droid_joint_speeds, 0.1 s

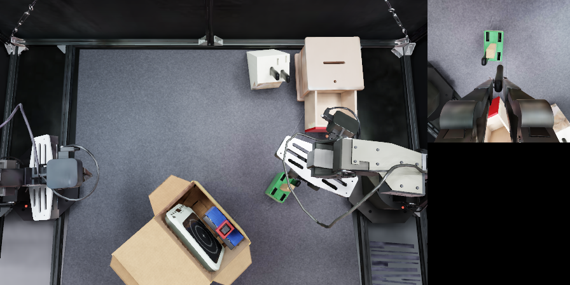R joints -7 -17 19 3 85 114, 22 -190 215, -7 2 -100, 53 85 -2, 10. L joints 1 -48 41 2 71 -4, 17 267 228, 4 -45 -89, 99 10 -1, 0. Camera -3 -1 857, 14 0 -99, 0 -100 0

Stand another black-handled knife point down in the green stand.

[0.02, 0.01, 0.08, 0.00, -0.10, 0.00, 1.00, 0.00, 0.00, 0.00, 0.00, 0.00, 0.00, 1.00]
